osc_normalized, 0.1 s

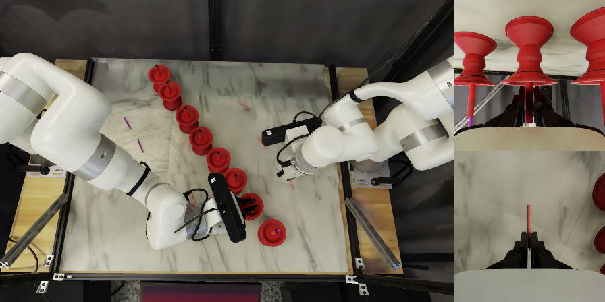R -95 -245 82, 3 6 -100, -31 95 4, 4. L -192 -124 97, 33 -82 -47, 93 37 0, 11. Camera -341 -27 947, 35 -3 -94, 1 -100 3

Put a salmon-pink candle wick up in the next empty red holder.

[-0.036, 0.026, 0.049, 0.154, -0.100, 0.118, 0.98, 0.000, 0.000, 0.000, 0.000, 0.000, 0.000, 0.83]
